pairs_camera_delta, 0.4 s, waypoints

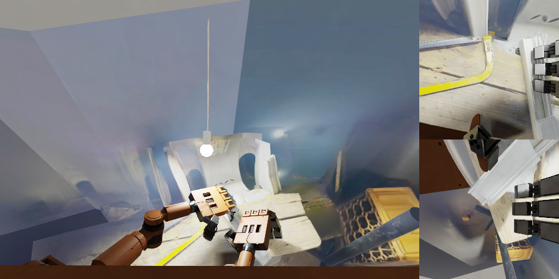R 196 447 844, 27 92 29, -93 32 -16, 61, tips -130 -48 136, -164 -119 132, -138 -146 130, -115 -171 117. L 7 380 864, -38 84 40, 18 -36 92, 114, tips -133 41 141, -207 170 112, -182 201 108, -152 224 100. Base. Camera 981, 0 -66 -75

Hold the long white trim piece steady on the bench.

R: position x=-6 y=-3 z=-4 rotation rx=+0.1 ry=-0.2 rz=+0.1 grip=+17 thumb thumb_x=+1 thumb_y=+4 thumb_z=+3 index index_x=-19 index_y=-14 index_z=-3 middle middle_x=-20 middle_y=-16 middle_z=-3 ring ring_x=-18 ring_y=-16 ring_z=-3 | L: position x=+0 y=-2 z=-1 rotation rx=+0.1 ry=-0.2 rz=+0.5 grip=-1 thumb thumb_x=+0 thumb_y=+0 thumb_z=+0 index index_x=-1 index_y=+1 index_z=+0 middle middle_x=+0 middle_y=+0 middle_z=+0 ring ring_x=-1 ring_y=+1 ring_z=+0 | base forward=+0 left=+0 turn_left=+0.0
